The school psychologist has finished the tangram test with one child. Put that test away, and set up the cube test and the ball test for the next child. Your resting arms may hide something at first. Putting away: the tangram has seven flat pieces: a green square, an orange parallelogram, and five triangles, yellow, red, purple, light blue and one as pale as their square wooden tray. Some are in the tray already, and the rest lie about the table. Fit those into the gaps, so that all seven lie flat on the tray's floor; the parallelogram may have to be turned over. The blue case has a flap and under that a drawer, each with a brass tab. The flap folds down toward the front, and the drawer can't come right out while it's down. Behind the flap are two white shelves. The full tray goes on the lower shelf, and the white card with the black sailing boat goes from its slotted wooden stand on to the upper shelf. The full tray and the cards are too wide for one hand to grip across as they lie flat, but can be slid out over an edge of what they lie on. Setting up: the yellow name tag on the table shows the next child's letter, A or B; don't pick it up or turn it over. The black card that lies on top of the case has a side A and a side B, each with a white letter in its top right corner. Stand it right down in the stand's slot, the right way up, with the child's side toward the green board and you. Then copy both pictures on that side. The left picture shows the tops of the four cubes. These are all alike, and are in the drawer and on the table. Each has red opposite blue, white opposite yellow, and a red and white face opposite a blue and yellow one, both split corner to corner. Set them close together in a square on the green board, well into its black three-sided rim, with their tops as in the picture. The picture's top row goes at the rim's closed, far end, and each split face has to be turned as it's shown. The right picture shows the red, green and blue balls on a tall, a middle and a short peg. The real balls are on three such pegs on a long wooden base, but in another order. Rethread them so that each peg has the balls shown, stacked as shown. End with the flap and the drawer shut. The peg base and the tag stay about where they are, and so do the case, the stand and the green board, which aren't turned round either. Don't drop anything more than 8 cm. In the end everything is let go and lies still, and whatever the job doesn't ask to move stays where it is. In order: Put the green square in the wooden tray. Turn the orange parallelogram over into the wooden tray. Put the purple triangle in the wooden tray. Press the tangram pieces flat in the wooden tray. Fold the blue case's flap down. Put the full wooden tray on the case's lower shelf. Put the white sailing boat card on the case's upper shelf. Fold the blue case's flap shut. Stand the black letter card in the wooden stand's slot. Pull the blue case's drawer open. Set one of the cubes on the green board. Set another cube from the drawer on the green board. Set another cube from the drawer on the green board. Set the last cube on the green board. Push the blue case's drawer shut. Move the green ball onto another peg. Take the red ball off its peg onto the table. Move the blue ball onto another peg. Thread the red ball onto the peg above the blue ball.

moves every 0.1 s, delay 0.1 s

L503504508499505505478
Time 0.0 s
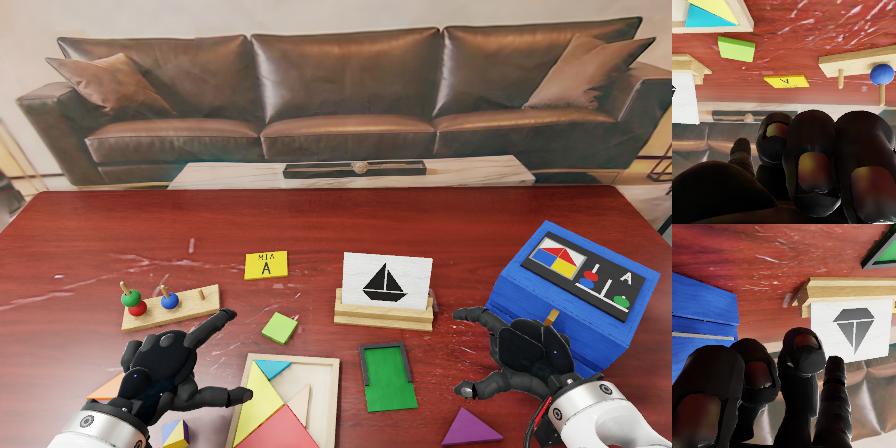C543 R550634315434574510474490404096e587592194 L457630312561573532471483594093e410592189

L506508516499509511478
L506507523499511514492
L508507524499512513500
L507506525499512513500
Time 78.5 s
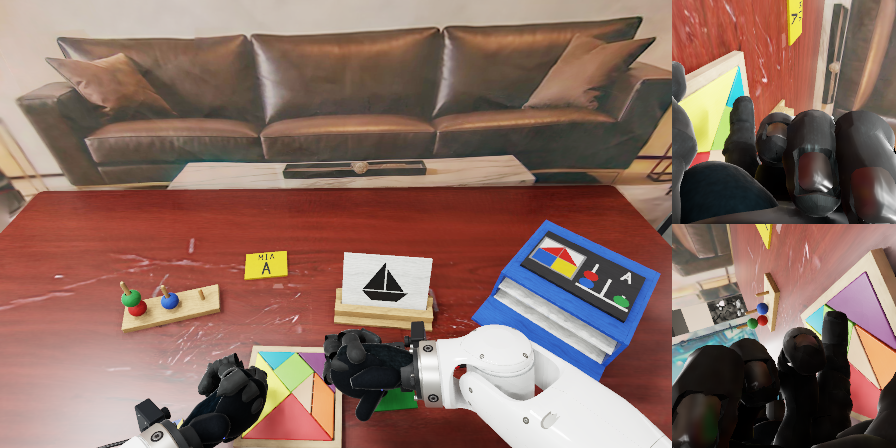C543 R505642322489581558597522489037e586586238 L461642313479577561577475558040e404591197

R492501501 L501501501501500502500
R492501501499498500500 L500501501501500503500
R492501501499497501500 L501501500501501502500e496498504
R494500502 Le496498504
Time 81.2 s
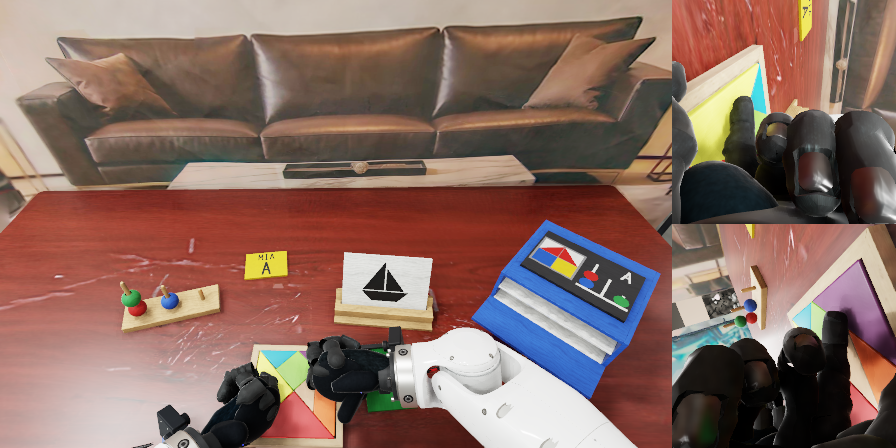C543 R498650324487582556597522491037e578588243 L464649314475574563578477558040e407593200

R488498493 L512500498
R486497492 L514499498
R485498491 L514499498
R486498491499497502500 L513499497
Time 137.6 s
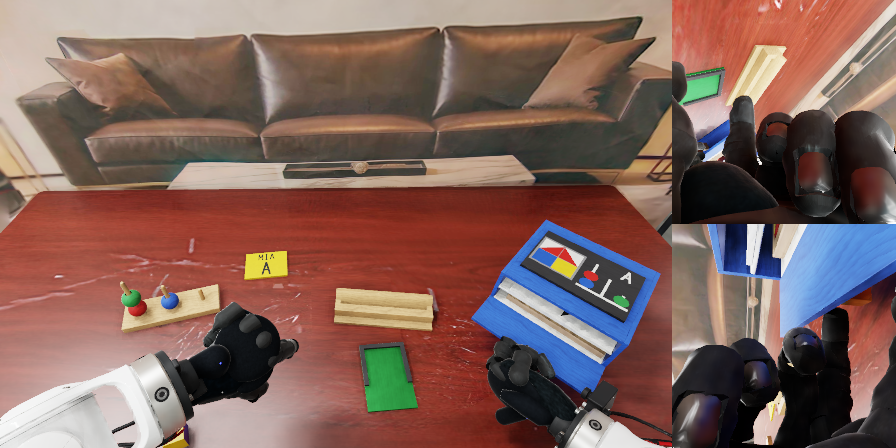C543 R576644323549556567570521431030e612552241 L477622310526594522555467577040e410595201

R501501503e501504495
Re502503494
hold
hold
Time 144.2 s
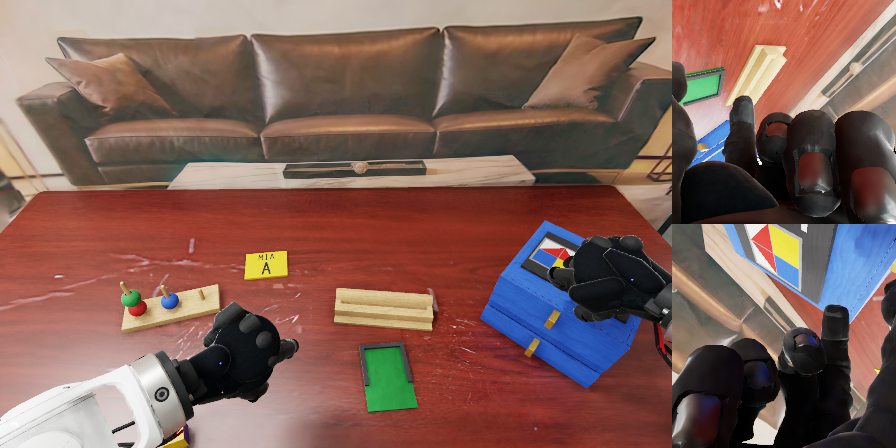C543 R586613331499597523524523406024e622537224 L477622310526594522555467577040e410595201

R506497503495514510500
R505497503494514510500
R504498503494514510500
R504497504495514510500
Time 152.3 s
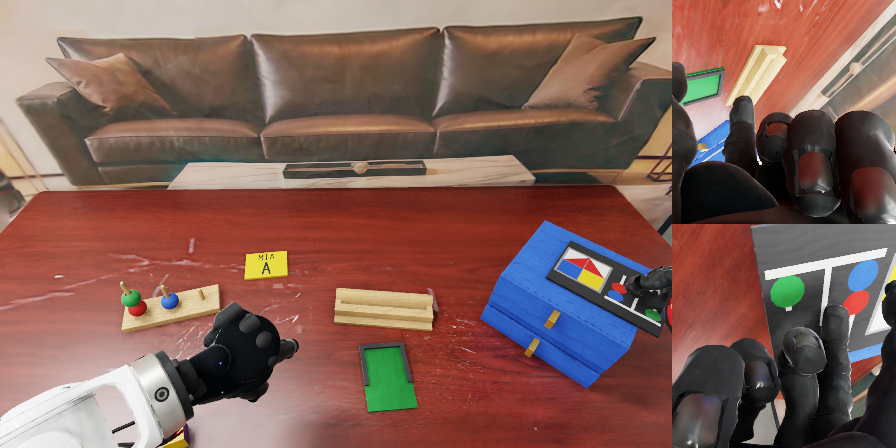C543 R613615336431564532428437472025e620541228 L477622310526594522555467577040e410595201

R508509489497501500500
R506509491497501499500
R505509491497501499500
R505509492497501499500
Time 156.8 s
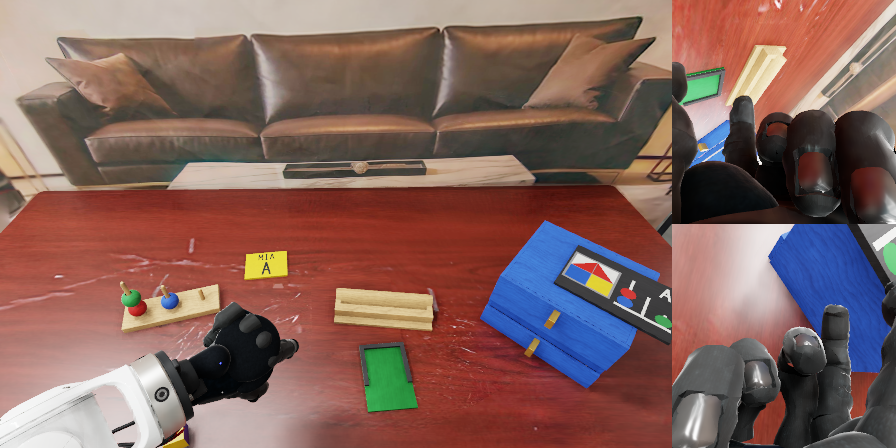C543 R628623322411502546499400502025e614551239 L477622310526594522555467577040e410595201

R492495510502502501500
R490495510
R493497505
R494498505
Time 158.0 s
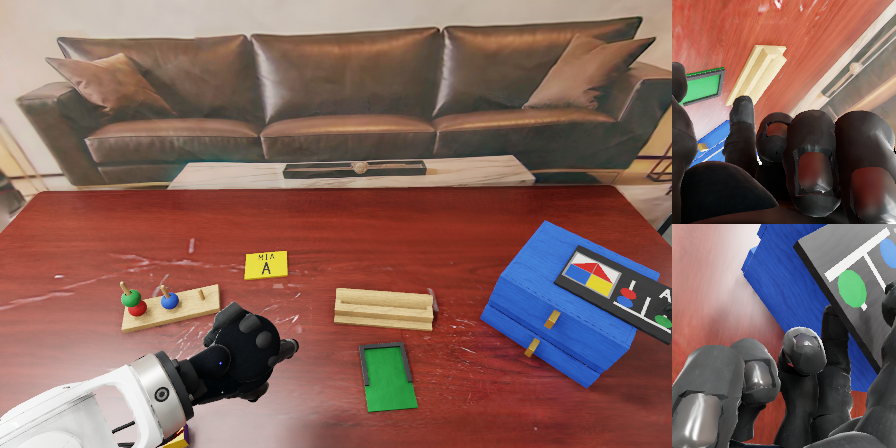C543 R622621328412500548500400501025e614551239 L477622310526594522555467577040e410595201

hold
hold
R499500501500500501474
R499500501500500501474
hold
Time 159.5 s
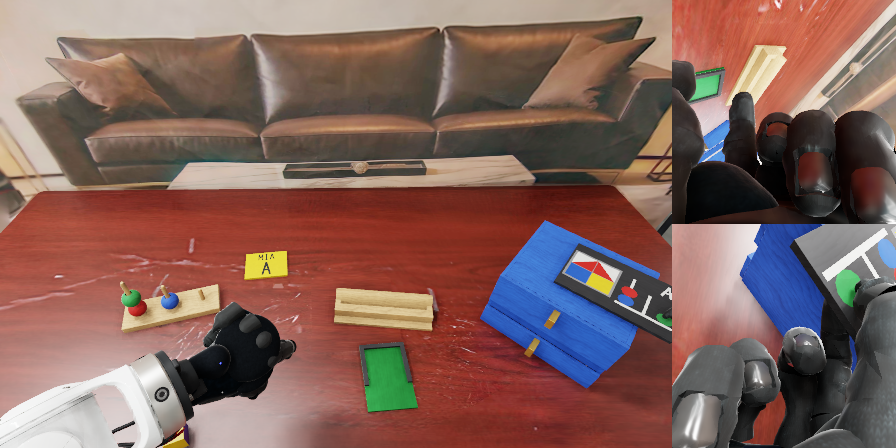C543 R622617328412500548501400501003e615549237 L477622310526594522555467577027e410595201

R492464502505496497500
R490464502505495497500
R485470503507493495500
R480475504510490492500
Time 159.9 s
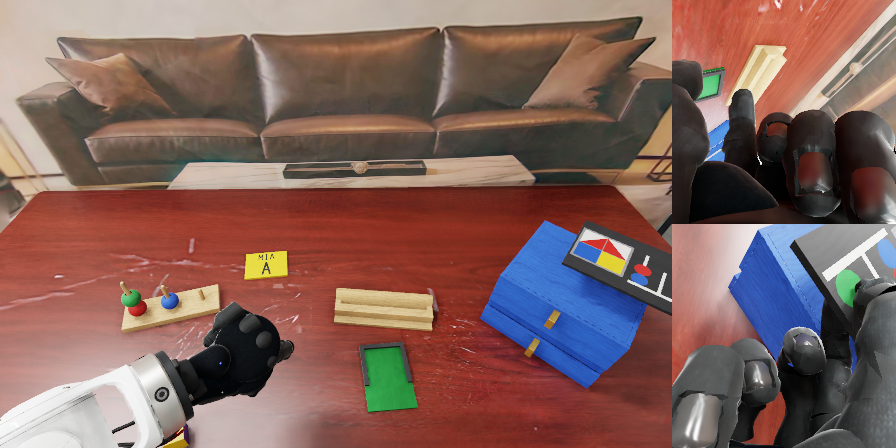C543 R619605329410501543496400495003e619543232 L477622310526594522555467577027e410595201

R477485504511488491500
R478492504512487492500
R478497503511487492500
R478500502511488491500
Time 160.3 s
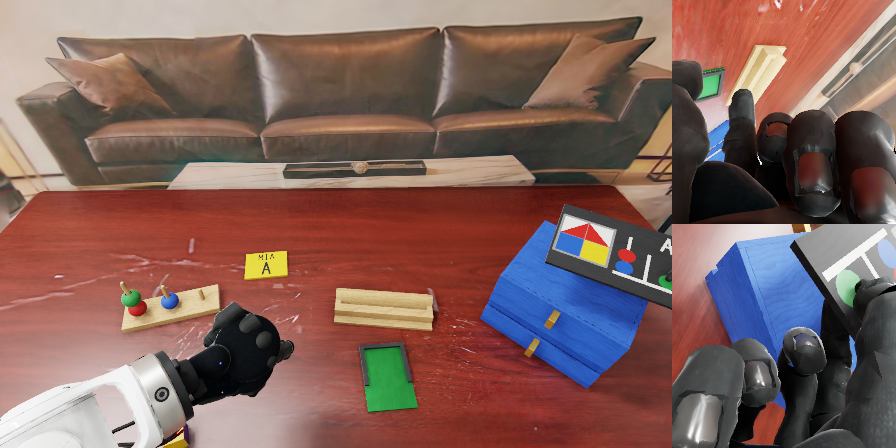C543 R611599331404507528486404477003e620541228 L477622310526594522555467577027e410595201

R477500502511488491500
R477501502511488491500
R477501502511488491500
R477502501510488491500
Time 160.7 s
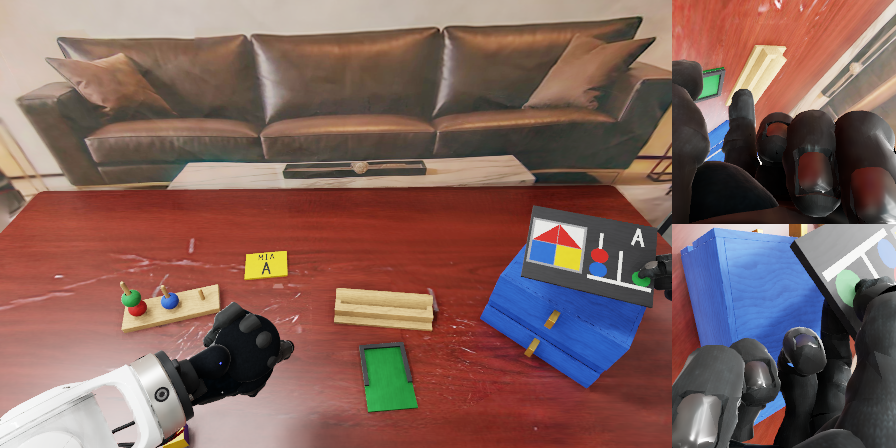C543 R602599333402517513479412458003e621540227 L477622310526594522555467577027e410595201

R477502502510488491500
R477502502511487492500
R475503502511487492500
R476504502510488491500
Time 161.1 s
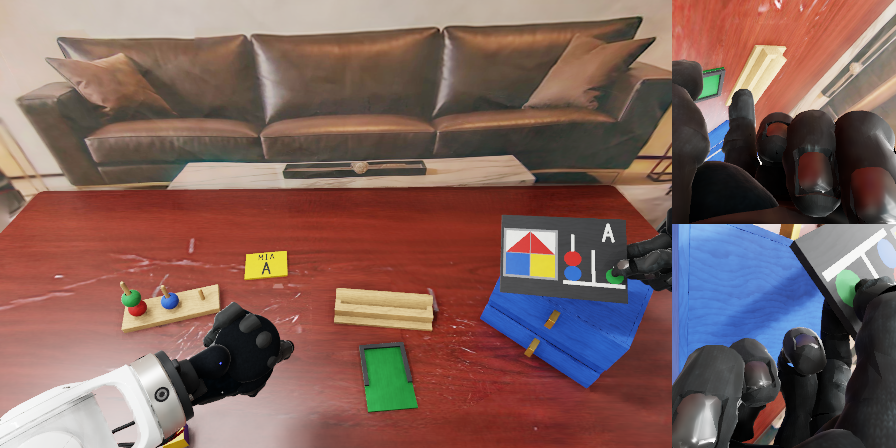C543 R593599334405530499477423440003e621541227 L477622310526594522555467577027e410595201

R475504502510488491500
R475503503511488492500e498508502
R475503503511487492500e498509503 L503498514494497496500
R476503502511487492500 L506496527487495493500
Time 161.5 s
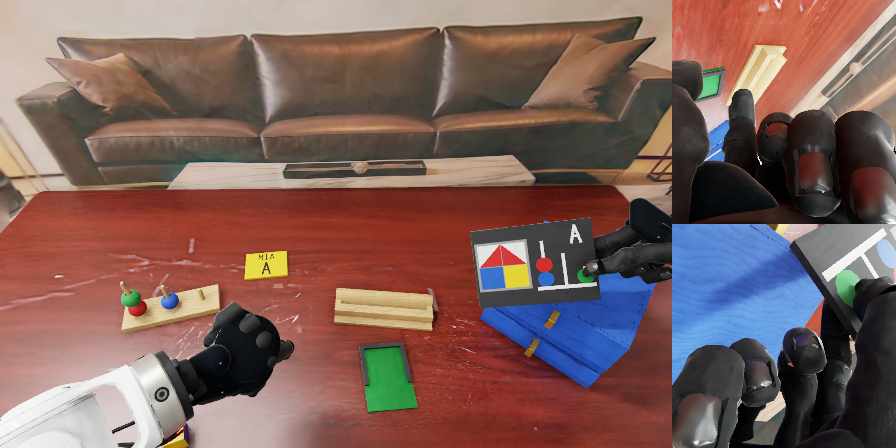C543 R583601336412545487480439424003e620542229 L477623311527595518553469579027e413596205

R476503502511488492500 L507491537486493492500
R476503503511488492500 L508488539486493491500
R471505503510491494500 L509489538486493491500
R466505504510494498500 L509489538486493491500
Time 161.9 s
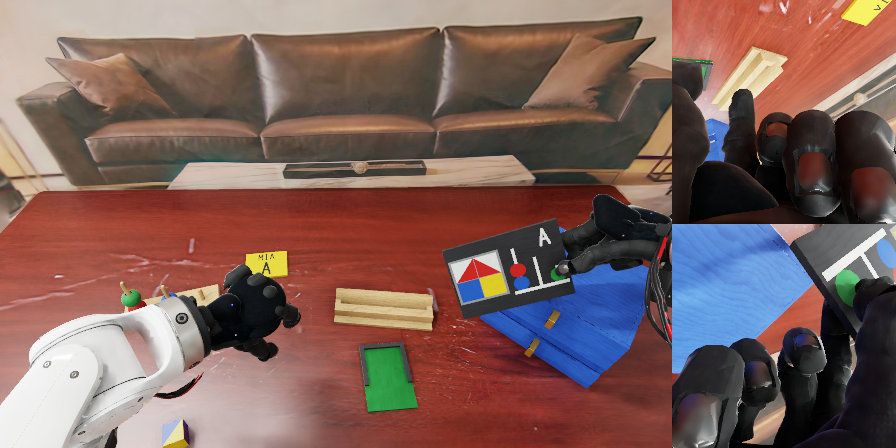C543 R576602337420557483485453413003e619544231 L479622323536593502544482588027e421599216

R462506503507498503500 L508490532488494492500
R462508503505503507500 L506491528490495494500
R462508503504505509500 L506493525491496495500
R474507500502502506500 L504494517495497496500
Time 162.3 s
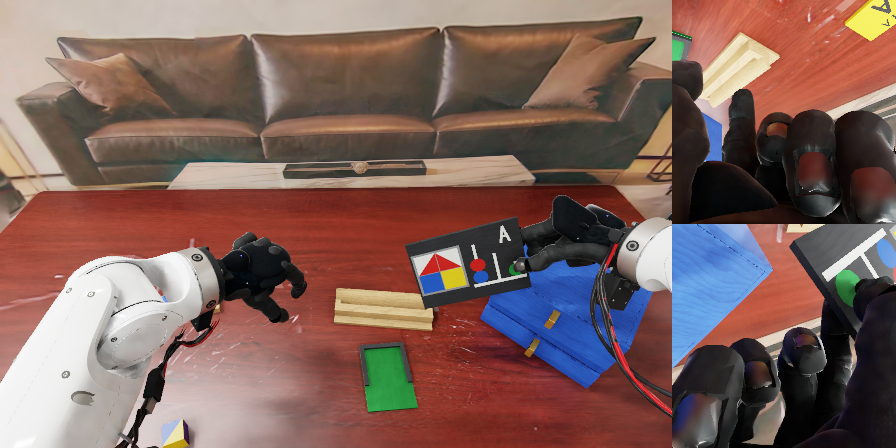C543 R562603340417555490487462408003e617548233 L482620334545589488535494593027e429599230

R474507500502502505500 L504494516494497496500
R470507504504505507500 L505496519491496495500
R460509503504504509500e489524505 L506494524491496495500
R474507500502502506500e492519502 L504495516494497496500
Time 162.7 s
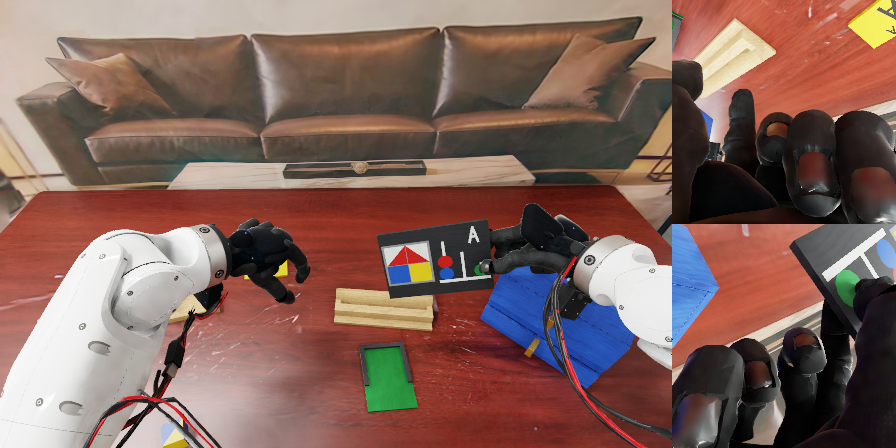C543 R550606342412547497485466407003e615553235 L483619341551584481531503595027e433596239

R476507501503503506500 L504495516494497496500
R472509505505505507500 L505496519491496495500
R462513503504505509500 L506494523490496495500
R477510501502503506500 L504494516494498496500
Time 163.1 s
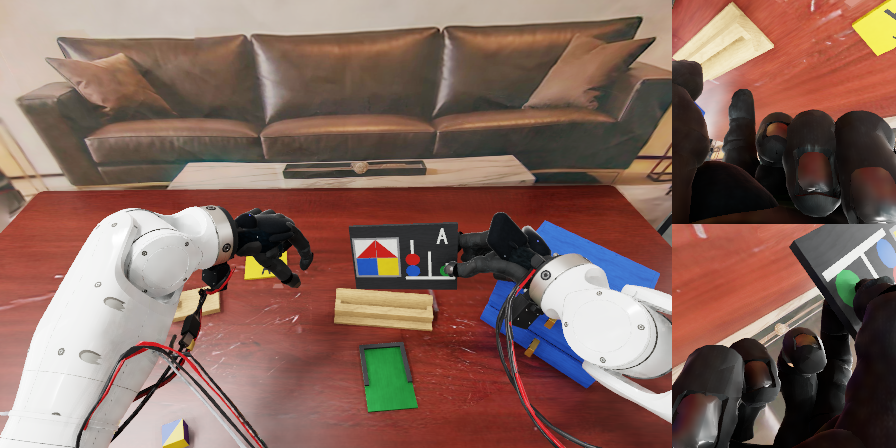C543 R539608343408538505483471406003e610561237 L485618347557578474526513596027e437592247

R479514501502503505500 L504494517494497496500
R477518504503505506500 L505495521491496495500
R471522501502503507500 L507493523490496494500
R484515500501502504500 L504494514495497497500
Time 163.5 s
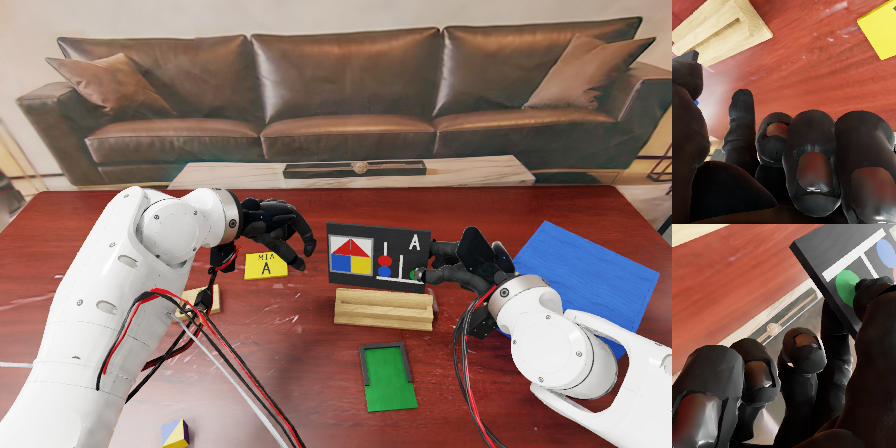C543 R527614345405528512480473406003e603569240 L486616356564569468522523595027e439585256

R494516500 L502496505
R496518500501501501500
R495519499
R496516499
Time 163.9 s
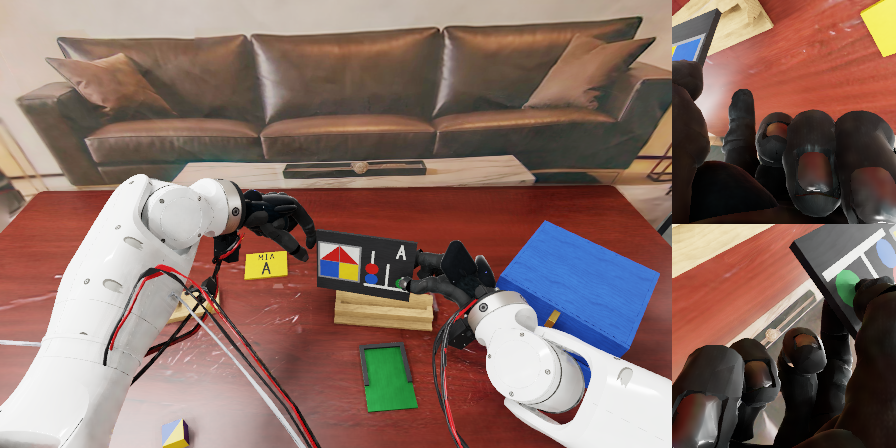C543 R525619345405527513480474406003e599574241 L487615357565569468521524595027e440583259

R497512500
R497511500500501501500e493509498
R498509499e493509497
R499508499
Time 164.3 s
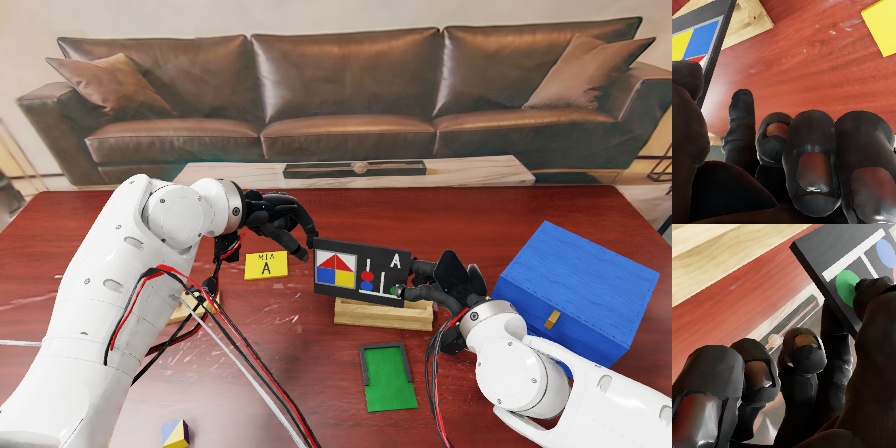C543 R524624345404526514479474406003e596576242 L487615357565569468521524595027e440583259

R499507500
R498508500
R498506499500501501500
R499504499
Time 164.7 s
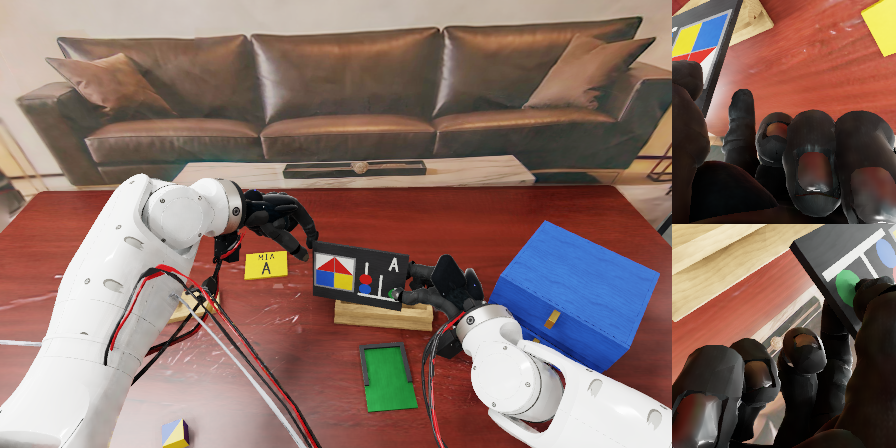C543 R523626346404526514479474406003e594578242 L487615357565569468521524595027e440583259

R500502499
R500501499
hold
L507500500500501499500
L512500499500502498500
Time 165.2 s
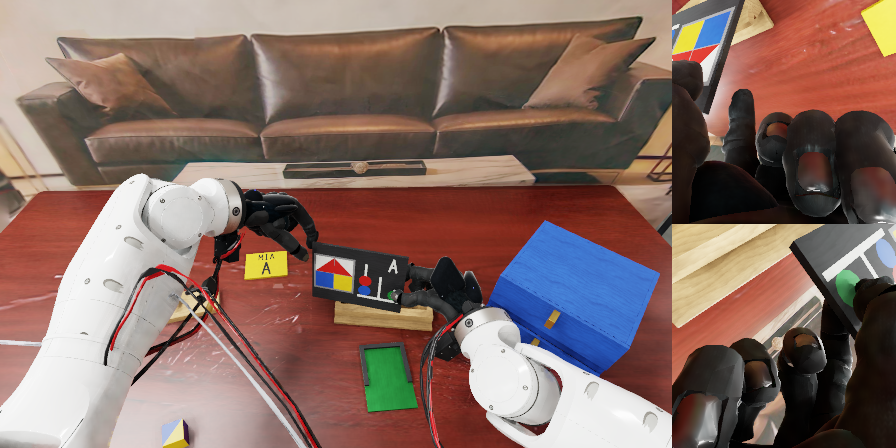C543 R523627346404525515479474406003e594579242 L487615357565569468522524595027e441583259

L514500498500502497500
L510499499
L508500499
L508500499
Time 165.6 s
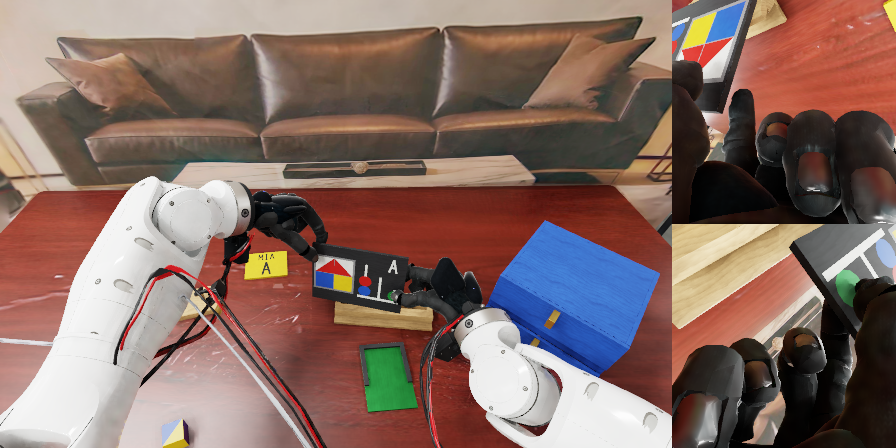C543 R523627345404525515479474406003e594579241 L491615357566567467524524594027e442583259

L509500498
L508500498
L508501498
L506501498
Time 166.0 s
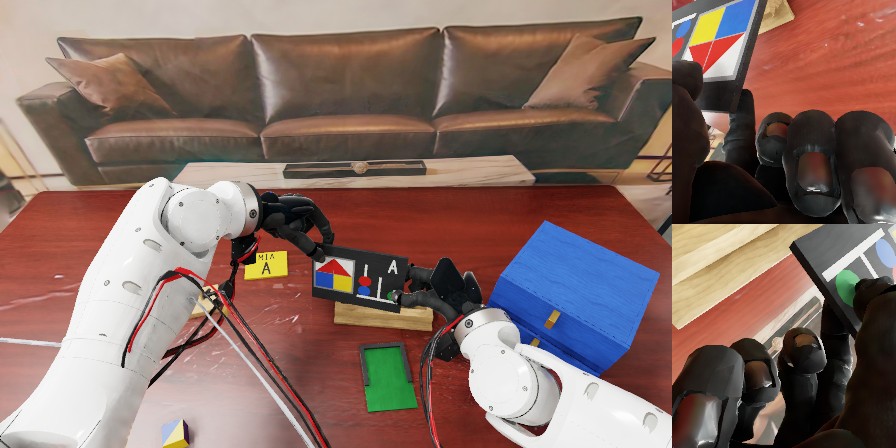C543 R523627345404525515479474406003e594579241 L494615356566567466524524594027e443583259

L504500499
hold
hold
hold
L501500500500501500474
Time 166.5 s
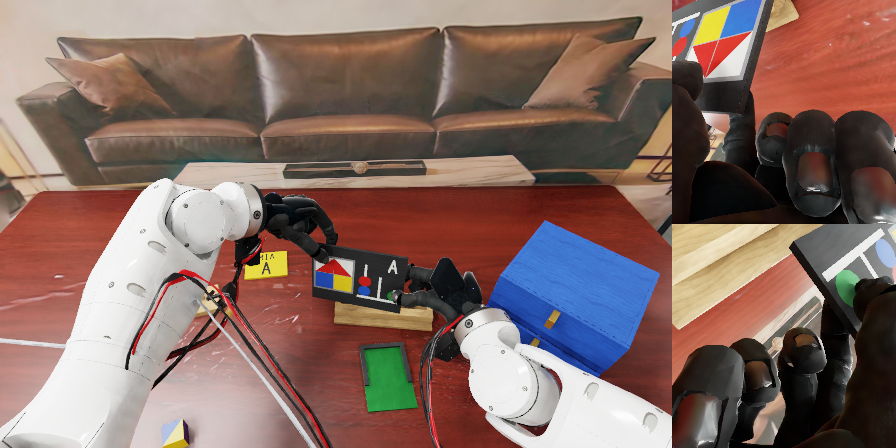C543 R523627345404525515479474406003e594579241 L495615356566567466524524594027e444583258

L500500500500500500474
hold
hold
hold
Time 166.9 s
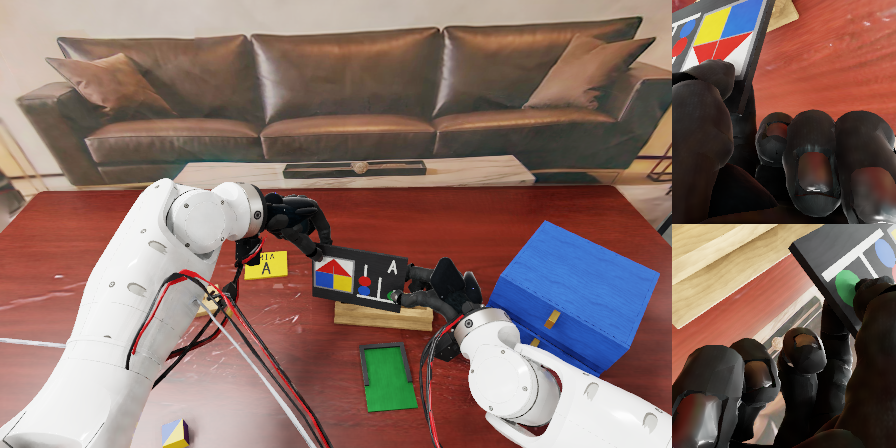C543 R523627345404525515479474406003e594579241 L495615356566567466524524594001e444583258

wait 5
R500500500500500500523
R500500500500500500523
R500500500500500500514
hold
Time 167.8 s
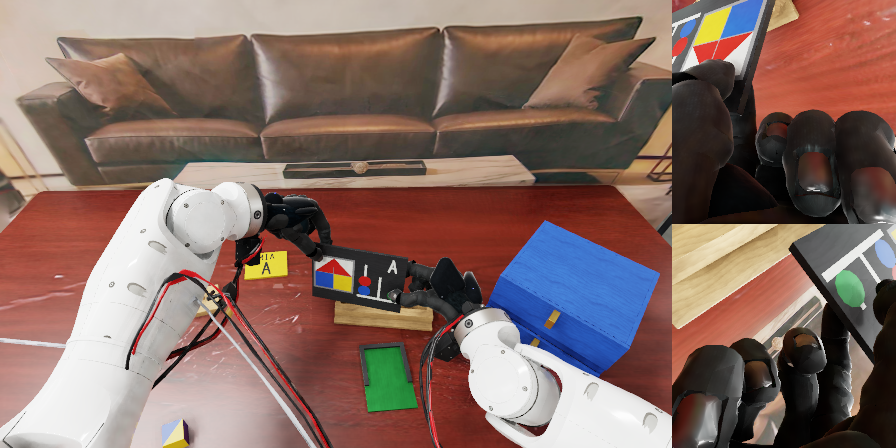C543 R523627345404525515479474406019e594579241 L495615356566567466524524594001e444583258

hold
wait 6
R515500496
R530500493
R530501494
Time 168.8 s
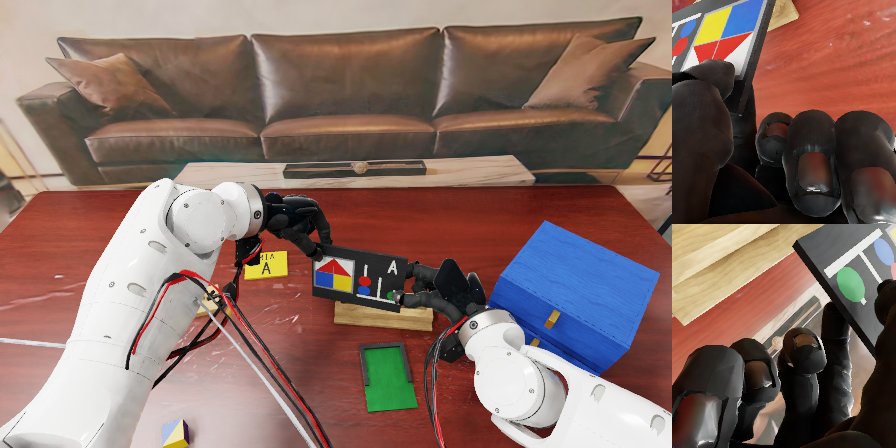C543 R526627344404525514479474406019e596578240 L495615356566567466524524594001e444583258

R518486495500500498500
R511471494500499498500
R510469497
R516475494502498494500 L497500501
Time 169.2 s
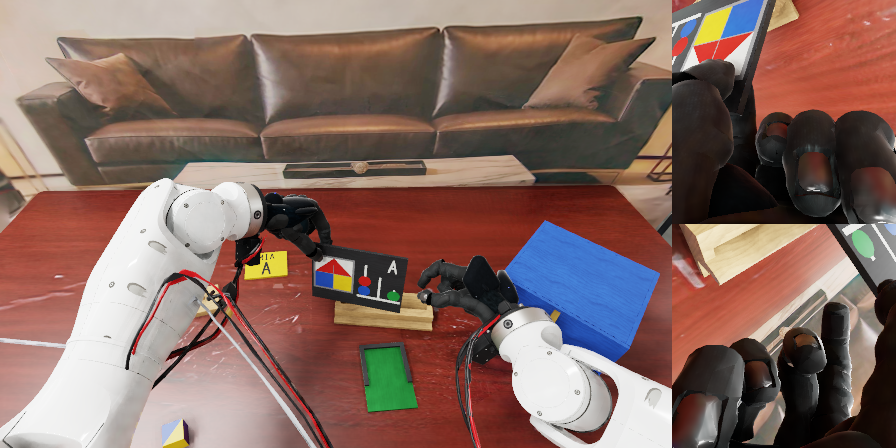C543 R534621342405527514478474406019e603572236 L495615356566567466524524594001e444583258

R523479489502498490500 L494500502
R527480489502499489500 L492500502
R526483488501498489500 L503499507499498500500
R529484487501497489500 L514500511499495499500
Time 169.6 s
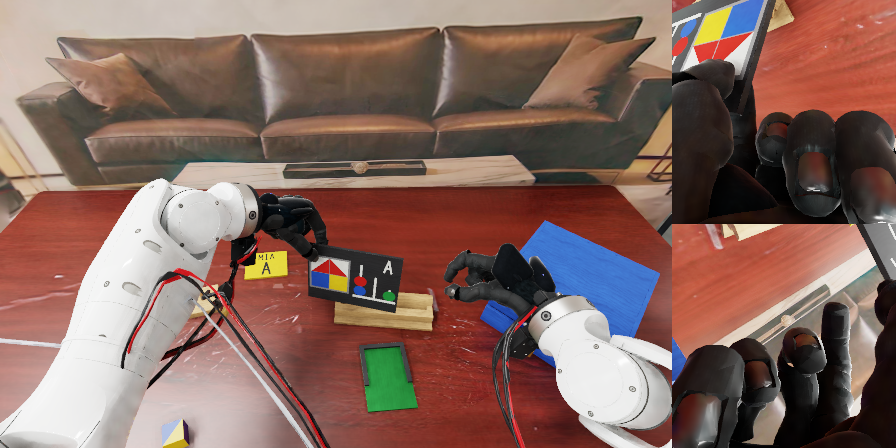C543 R543614338409539513477478405019e611563231 L494616356567567467523524594001e444583259

R529486487501498489500e516479482 L522499511499494498500
R529489487501498488500e514479482 L527500512498493498500
R527491487501498489500 L529500513497493499500
R525493489501499490500 L528499511498495499500
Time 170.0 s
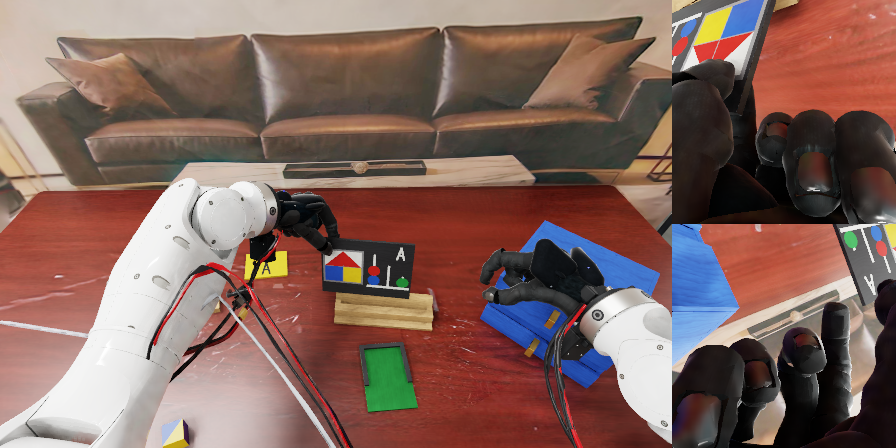C543 R557609332417555510477484404019e618554225 L502617362571564473512527595001e448580261

R517495492501499494500 L521497508499497498500
R511503495500499496500 L511501502
R507510496500499497500 L505503499
R506512496 L502504498
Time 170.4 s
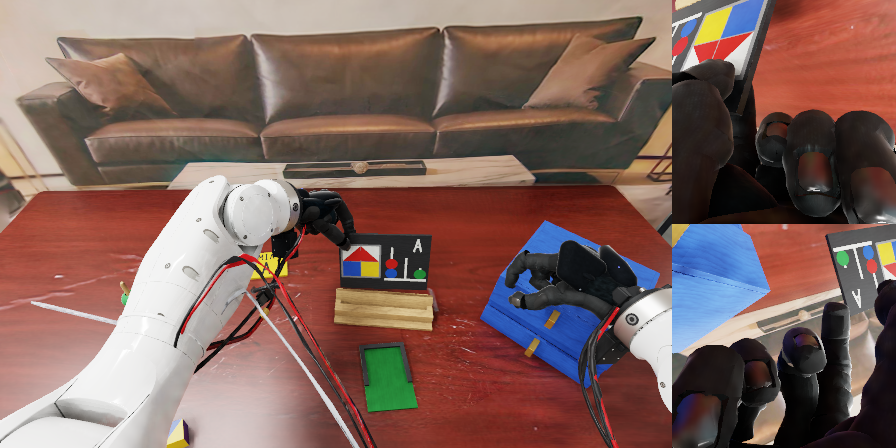C543 R562608330421561510478486404019e620549222 L507617364573563474510528596001e452578263

R506510497500500498500 L502505498
R504508498 L502504498500499500500
R503507499 L503503498
R503507499500500499500 L503503498
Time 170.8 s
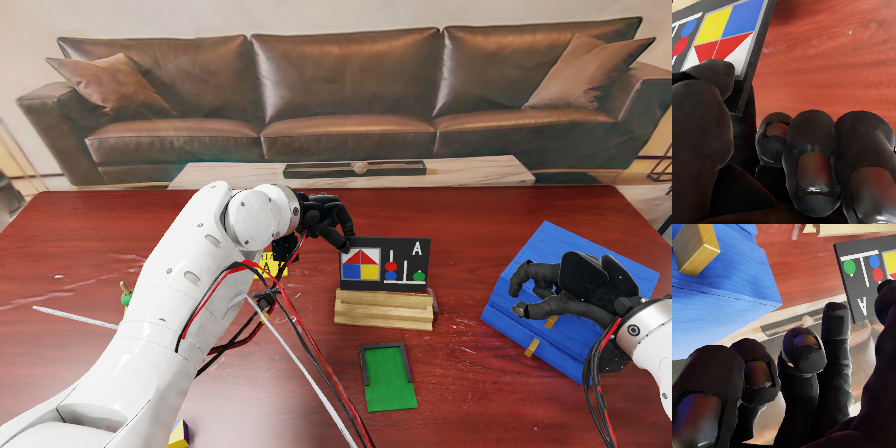C543 R563612328422562509478487403019e620550221 L507619364574563475508528596001e452579262

R504507499500500498500 L503502498
R504506499 L502503498
R502504499 L502501499
R501502499 L502500499
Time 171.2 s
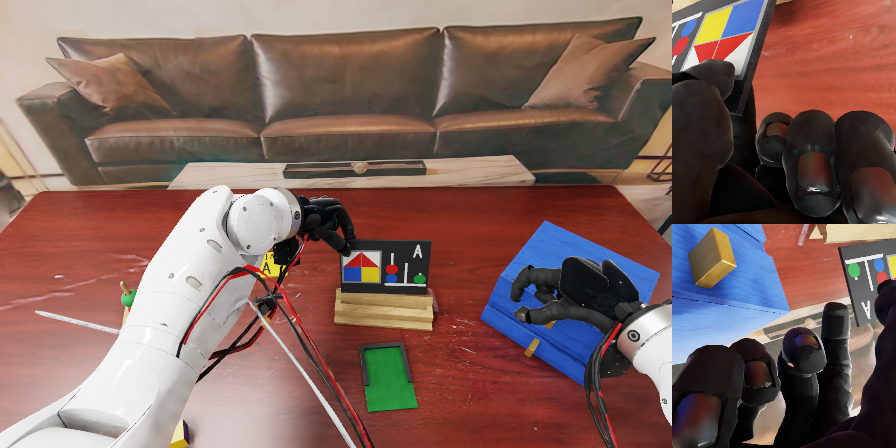C543 R565614328423564509477487404019e620550221 L507620363574563475508528596001e452579261

L502500499
L502500499
L502499500
hold
hold
